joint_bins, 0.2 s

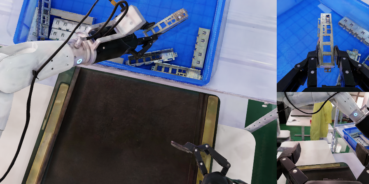R joints 63 -37 -21 74 -41 -82 11, 384 -38 538, 16 98 -9, 98 -16 8, 94. L joints -100 70 51 -38 95 51 -47, 738 53 390, 65 -52 -55, -67 -73 -10, 26. Camera 317 -16 1207, 29 8 -95, 26 -97 0

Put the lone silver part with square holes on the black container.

128 128 128 128 128 128 128 255 128 127 128 127 127 129 128 0
